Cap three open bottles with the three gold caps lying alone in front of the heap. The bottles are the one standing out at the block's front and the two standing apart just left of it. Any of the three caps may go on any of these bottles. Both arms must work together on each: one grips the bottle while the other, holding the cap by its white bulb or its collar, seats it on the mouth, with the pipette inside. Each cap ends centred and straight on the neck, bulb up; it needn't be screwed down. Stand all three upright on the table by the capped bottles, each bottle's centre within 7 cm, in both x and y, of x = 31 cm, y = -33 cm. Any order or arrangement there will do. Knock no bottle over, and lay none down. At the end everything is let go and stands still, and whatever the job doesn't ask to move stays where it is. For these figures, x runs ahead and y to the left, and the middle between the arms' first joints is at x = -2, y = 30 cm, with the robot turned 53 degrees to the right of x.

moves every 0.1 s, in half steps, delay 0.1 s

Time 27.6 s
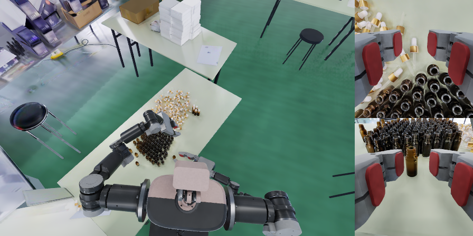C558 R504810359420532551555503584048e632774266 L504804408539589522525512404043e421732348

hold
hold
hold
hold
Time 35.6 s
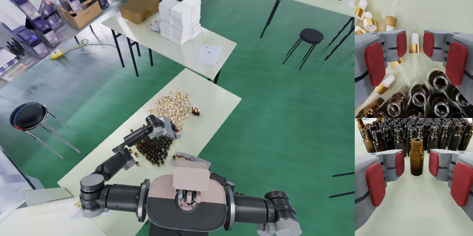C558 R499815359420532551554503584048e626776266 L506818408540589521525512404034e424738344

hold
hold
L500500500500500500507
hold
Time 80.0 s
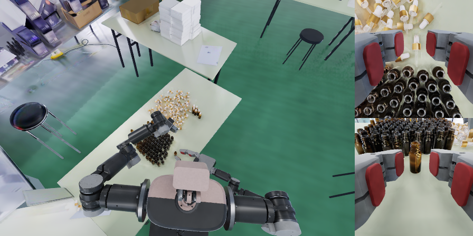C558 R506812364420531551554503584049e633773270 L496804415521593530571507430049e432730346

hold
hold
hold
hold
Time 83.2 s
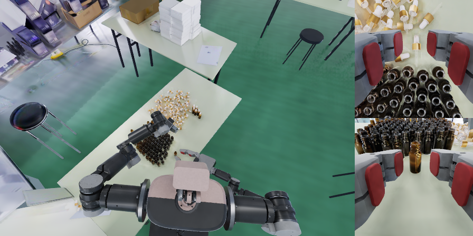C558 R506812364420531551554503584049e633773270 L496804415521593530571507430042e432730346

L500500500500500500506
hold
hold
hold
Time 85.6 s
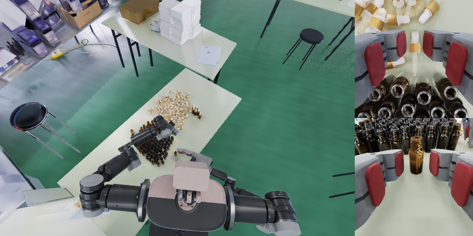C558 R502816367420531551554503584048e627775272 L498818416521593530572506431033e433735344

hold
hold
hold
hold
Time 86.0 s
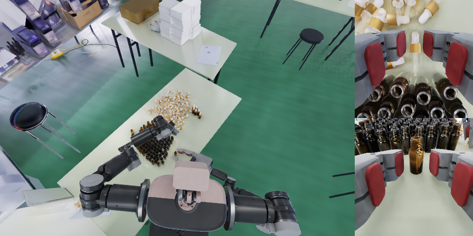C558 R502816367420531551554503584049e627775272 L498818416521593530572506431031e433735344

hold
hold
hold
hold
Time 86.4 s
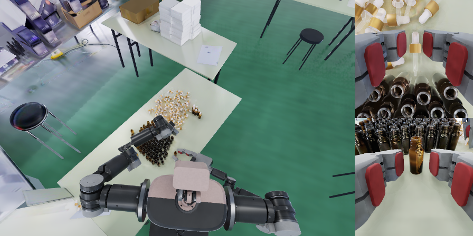C558 R502816367420531551554503584049e627775272 L498818416521593530572506431031e433735344

hold
hold
hold
hold
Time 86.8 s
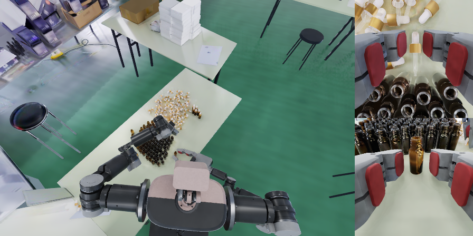C558 R502816367420531551554503584049e627775272 L498818416521593530572506431032e433735344

hold
hold
hold
hold
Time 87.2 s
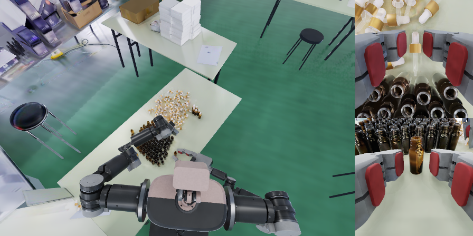C558 R502816367420531551554503584049e627775272 L498818416521593530572506431032e433735344

hold
hold
hold
hold
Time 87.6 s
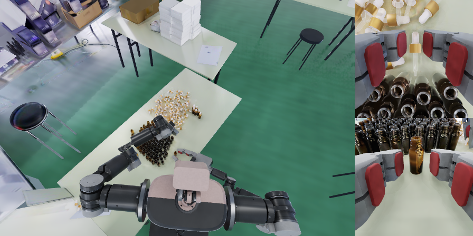C558 R502816367420531551554503584049e627775272 L498818416521593530572506431032e433735344

hold
hold
hold
hold
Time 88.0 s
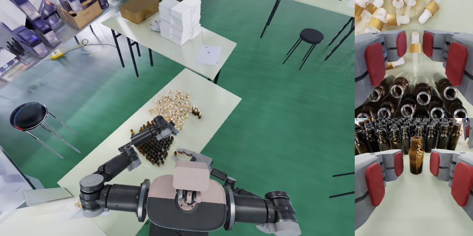C558 R502816367420531551554503584049e627775272 L498818416521593530572506431032e433735344

hold
hold
hold
hold
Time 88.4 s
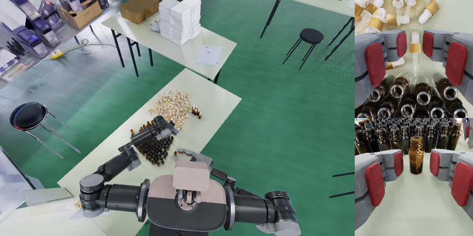C558 R502816367420531551554503584049e627775272 L498818416521593530572506431032e433735344

hold
hold
hold
hold
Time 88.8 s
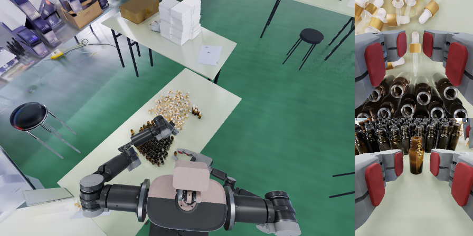C558 R502816367420531551554503584049e627775272 L498818416521593530572506431032e433735344

hold
hold
hold
hold
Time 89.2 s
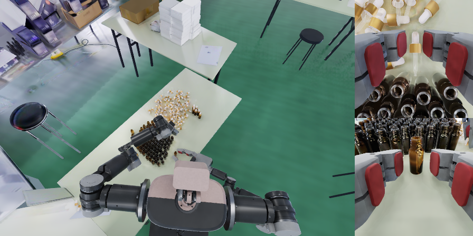C558 R502816367420531551554503584049e627775272 L498818416521593530572506431031e433735344

hold
hold
hold
hold
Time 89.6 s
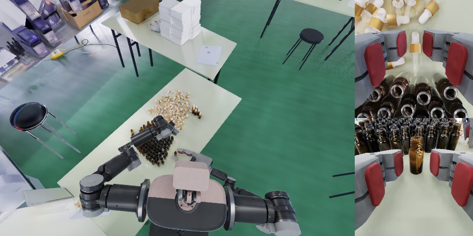C558 R502816367420531551554503584048e627775272 L498818416521593530572506431031e433735344

hold
hold
hold
hold
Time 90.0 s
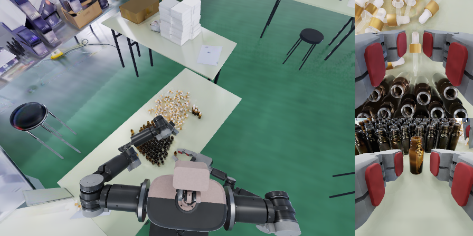C558 R502816367420531551554503584048e627775272 L498818416521593530572506431031e433735344

hold
hold
hold
hold
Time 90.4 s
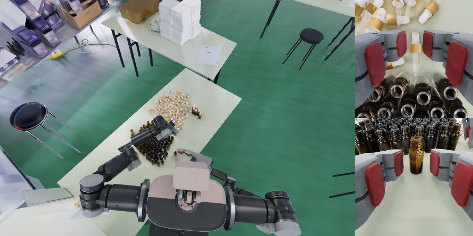C558 R502816367420531551554503584048e627775272 L498818416521593530572506431031e433735344

hold
hold
R500500500498500500475 L500500500500500500487
R500500500498500500475 L500502500500500500487
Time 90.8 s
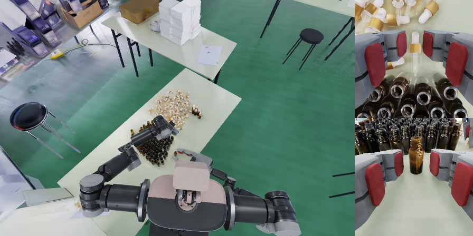C558 R501815366420531551554503584028e627775272 L498818416521593530572506431021e433735344

hold
L500500500500500500505
hold
hold
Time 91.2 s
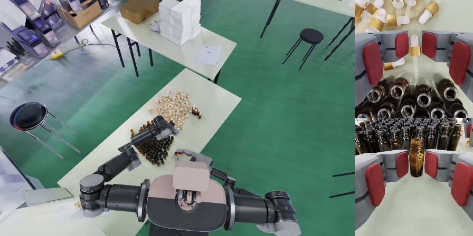C558 R501815366420531551554503584023e628775272 L498818416521593530572506431015e433735344

L500500498500500500505
hold
hold
hold
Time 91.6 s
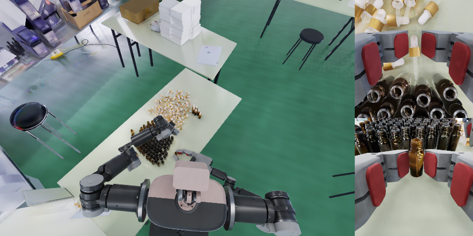C558 R501815367420531551554503584023e629775273 L498818416521593531572506431017e433735344

hold
R504488502 L500484500
R508476503 L502468498
R523458508501500508500 L516448480502504496500
R537444513499500516500 L527434467501506494500
R550440520498502522500 L537434461506516479500
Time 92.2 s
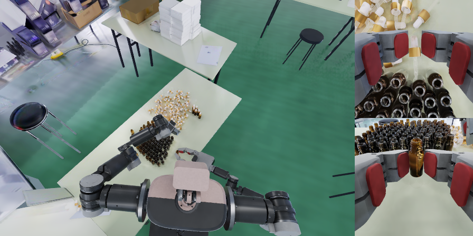C558 R506807368418527550554507584023e633773273 L501809412524592530570505429017e429737343

R556444523498504528500 L536440459509524467500
R556448523498504528500 L539434446512534455500
R552450519498502526500 L543426438515540446500
R538466517500502518500 L544422432519540442500
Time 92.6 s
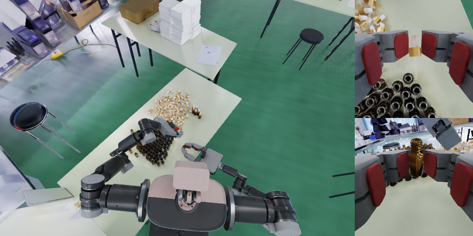C558 R518794373415509552553520583023e639771271 L511793400560576527549493413017e414749337

R525478510501500512500 L544424432523538440500
R512492505 L543432438521530444500
R504502502 L537436444520526450500
L534444451518522454500
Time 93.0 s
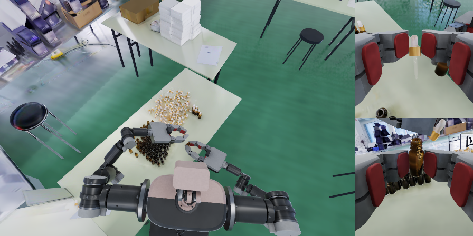C558 R521791374415504552552522583023e640770271 L521776386591538517520496402017e400762323

L530450455516518458500
L530454457517516462500
L529454461515514465500
L522466472513510471500
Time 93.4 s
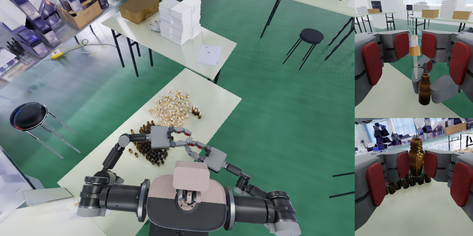C558 R521791374415504552552522583023e640770271 L528765377599508508507506400017e401767316

L518480478510508475500
L507496487505504486500
L495516494
L496508498
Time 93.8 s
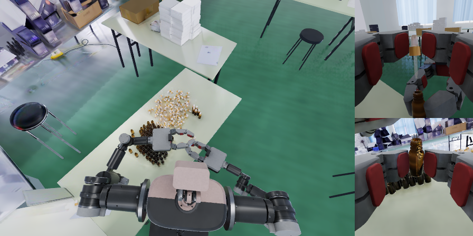C558 R521791374415504552552522583023e640770271 L529764374600496505505510401017e405768314

hold
hold
hold
L498506498
L496512496498502500500
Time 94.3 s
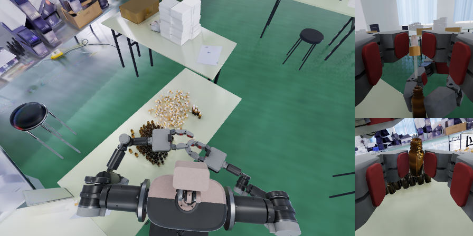C558 R521791374415504552552522583023e640770271 L529765374600496505505510401017e405768314

L496516498
L494516501
L494516501
L494516501
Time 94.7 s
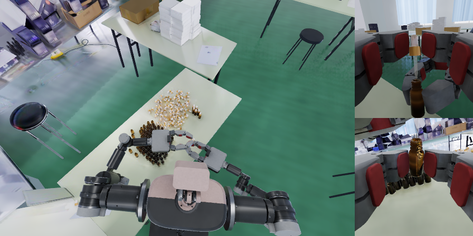C558 R521791374415504552552522583023e640770271 L528769374600496504504509400017e405768314

L492520501
L492526501
L492526499
L490524501
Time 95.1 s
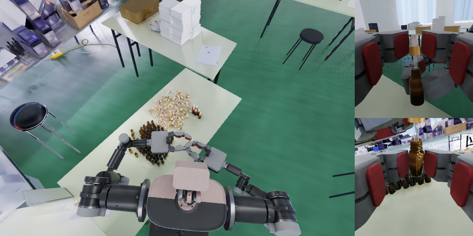C558 R521791374415504552552522583023e640770271 L526774373600496504504509400017e406768314

L492522501
L494520501
L494516501
L494514501
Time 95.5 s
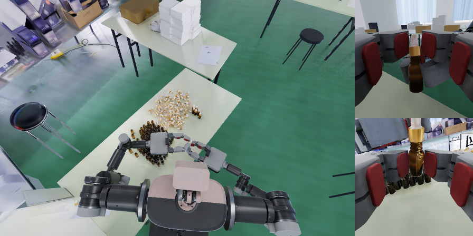C558 R521791374415504552552522583023e640770271 L524778374600496504504509400017e406768314

L496512500
L496510500
L498506500
hold
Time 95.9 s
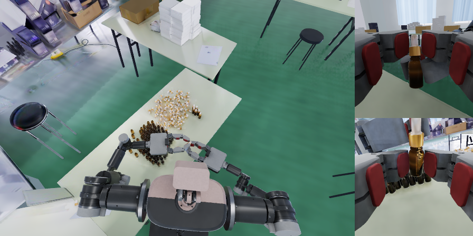C558 R521792374415505552552522583023e640770271 L524779373600495504504508400017e406768315

hold
hold
L500498500502500500534
R500498500 L500496500500500500534
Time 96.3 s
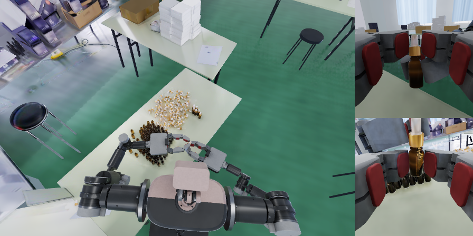C558 R521792374415505552552522583023e640770270 L524779374600495504505509401039e406768315

L500498500500500500510
hold
L490488499500500500506
L482474500
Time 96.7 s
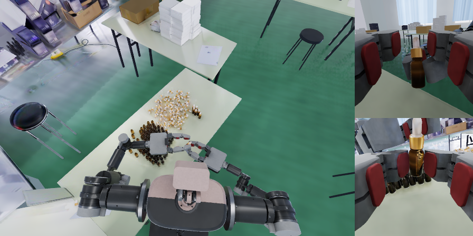C558 R521792374415505552552522583023e640770270 L523778374600495504505509401047e405768314

L480466500498500504500
L482462498499500508500
R507504513498504498500 L477484492500500522500
R514510527498506496500 L471506491501502536500
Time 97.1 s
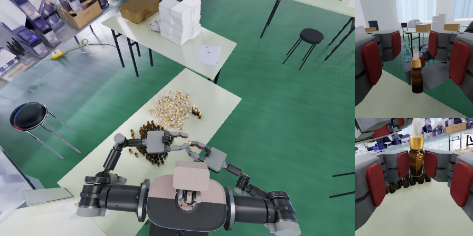C558 R522792375415505553553523582023e640770271 L518772373600504504504508400048e398767314

R529518554499510492500 L467516489504504546500
R541522577499516488500 L465526487501504552506
R550526590497518486500 L461528487503504558500
R555528598497518486500 L459528490503504562500
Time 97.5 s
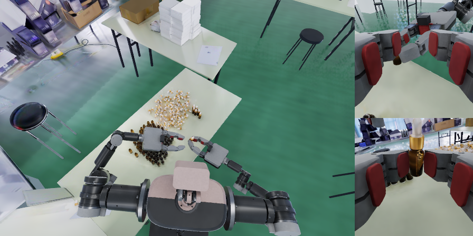C558 R530796390422513561562519576023e639770275 L511778371591543502498508400046e390757324

R557528603499520484500 L459530492503504562500
R557530603499520484500 L461528487503506562505
R555528602499520484500 L459526490504506564500
R555532602497520484500 L461522491503506562500
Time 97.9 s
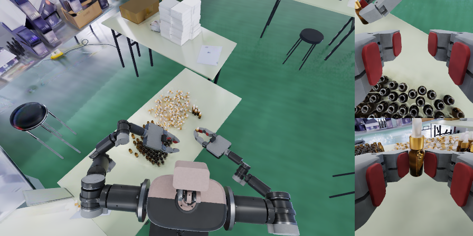C558 R543804412434523572575513565023e635770284 L500786368560580499491506401045e397737342

R555530602497520486500 L463524491503506562500
R555528602499520484500 L465524489501504562500
R542526587499516488500 L469530489501504552500e633454504
R530528570497512492500 L477530490502504542500e619486485
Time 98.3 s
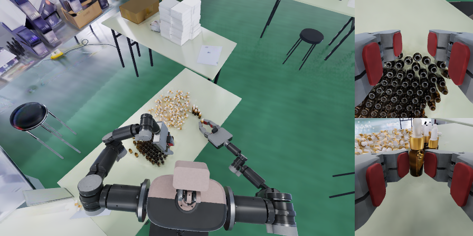C558 R554810434448531580585505553023e627769293 L491793367518598500486502401044e418720351

R512524543499508494500 L491534491500502522506
R496516520 L502536496501500506500
R497514508 L498522498e519534488
R498510502 L500506498e523532486
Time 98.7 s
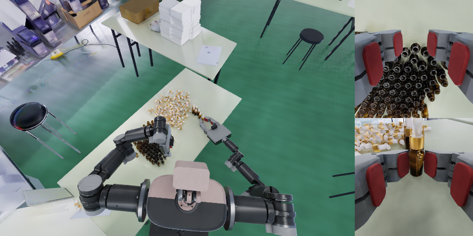C558 R555815440452532582587503550023e620768298 L489799366508600500486501401045e430721349

R500504500 L506500497498500500505
hold
hold
L500500500500500500505
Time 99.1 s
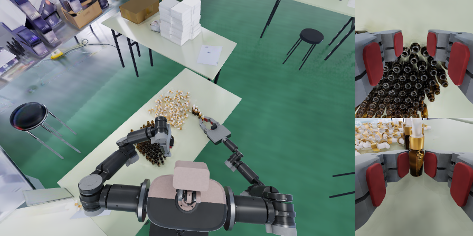C558 R555815440452532582587503550023e619768298 L490799365508600499486500401048e432724348

hold
hold
hold
L500500500500500500505
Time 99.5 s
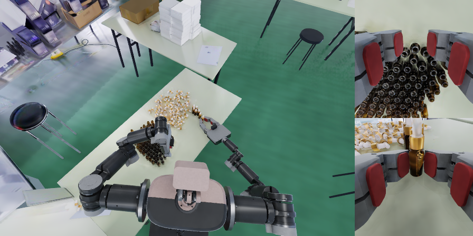C558 R555815440452532582587503550023e619768298 L490799365508600499486500401051e432724348

hold
hold
hold
L500500500500500500506
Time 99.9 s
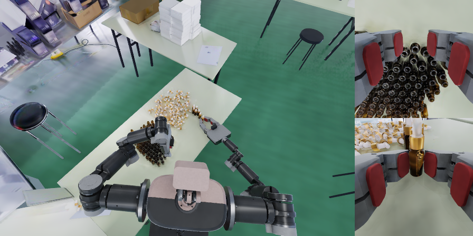C558 R555815440452532582587503550023e619768298 L490799365508600499486500401051e432724348

hold
hold
L500500500500500500505
hold
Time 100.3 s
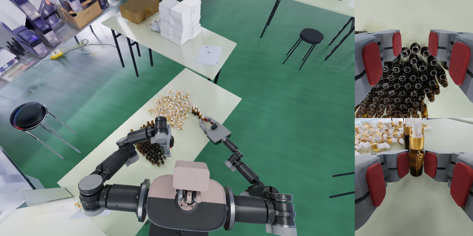C558 R555815440452532582587503550023e619768298 L490799365508600499486500401051e432724348

hold
hold
L500500500500500500506
hold
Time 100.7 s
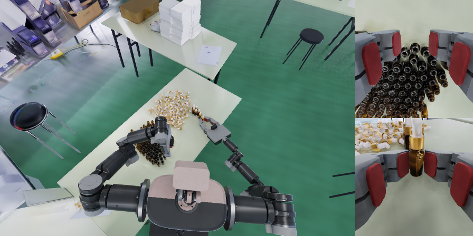C558 R555815440452532582587503550023e619768298 L490799365508600499486500401050e432724348

hold
hold
L500500500500500500505
hold
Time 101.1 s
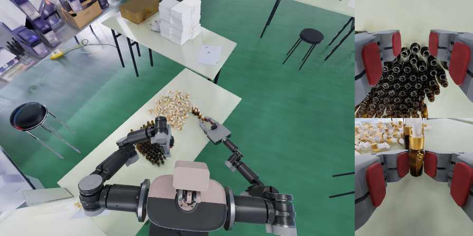C558 R555815440452532582587503550023e619768298 L490799365508600499486500401048e432724348

hold
L500500500500500500505
hold
hold
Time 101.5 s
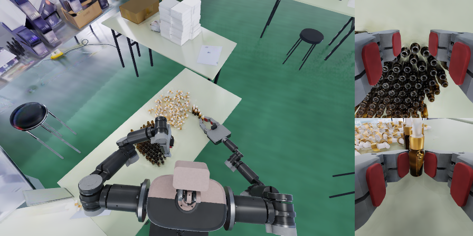C558 R555815440452532582587503550023e619768298 L490799365508600499486500401047e432724348

hold
L500500500500500500506
L500500500
L500500500
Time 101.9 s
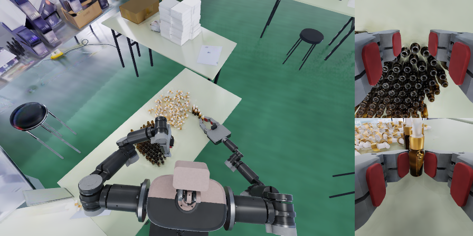C558 R555815440452532582587503550023e619768298 L490799365508600499486500401045e432724348

hold
hold
hold
hold
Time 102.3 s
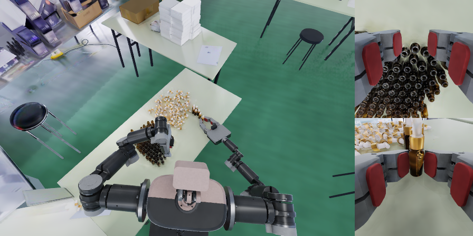C558 R555815440452532582587503550023e619768298 L490799365508600499486500401045e432724348

L500500500500500500505
hold
hold
hold
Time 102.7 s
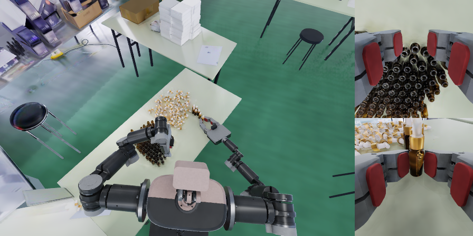C558 R555815440452532582587503550023e619768298 L490799365508600499486500401044e432724348

L500500500500500500506
hold
hold
hold
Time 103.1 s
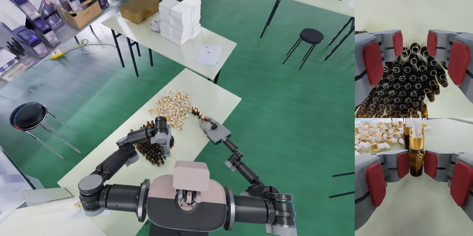C558 R555815440452532582587503550023e619768298 L490799365508600499486500401048e432724348

hold
hold
hold
L500500500500500500505
